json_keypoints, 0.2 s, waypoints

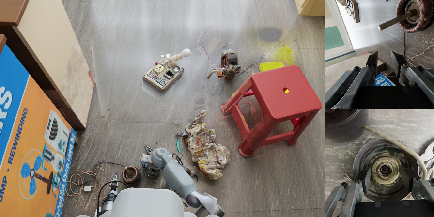R 397 38 29, 7 16 -98, 100 -8 5, 54. L 301 220 202, 85 4 -53, -53 15 -83, 26. Camera 20 -23 1560, 46 1 -89, 5 -100 2
{"right": {"points": [389.6, 18.1, 147.1, 360.6, 40.7, 27.0, 434.4, 34.7, 30.9]}, "left": {"points": [199.8, 215.3, 265.9, 289.1, 223.6, 182.9, 313.6, 216.8, 221.6]}}

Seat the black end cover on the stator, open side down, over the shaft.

{"right": {"points": [377.3, 13.9, 164.0, 368.5, 35.1, 45.0, 402.0, 32.5, 46.8]}, "left": {"points": [201.6, 213.3, 267.5, 283.8, 219.4, 173.7, 321.5, 213.1, 232.3]}}
